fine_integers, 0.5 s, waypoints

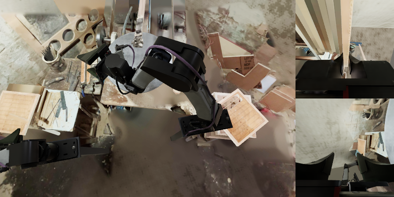R 320 129 81, 71 67 -20, -19 -8 -98, 81. L 160 604 -213, 99 -12 -12, 12 -2 99, 15. Camera -64 -56 702, 29 -6 -96, -18 -98 0
31977,12907,8134,-16287,7719,-5307,8077,16021,60374,-21330,13574,12028,10679,1484

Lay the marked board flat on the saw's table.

31956,12891,8148,-16292,7724,-5309,7972,18383,58447,-8266,13829,11785,10151,0
